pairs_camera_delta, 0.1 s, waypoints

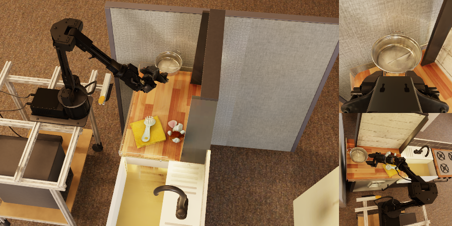R -35 -137 1436, 40 -30 87, 87 43 -25, 36. Camera 1209, 0 -57 -82

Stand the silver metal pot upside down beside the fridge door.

position x=-20 y=-16 z=-13 rotation rx=+3.8 ry=-1.6 rz=+7.6 grip=-36
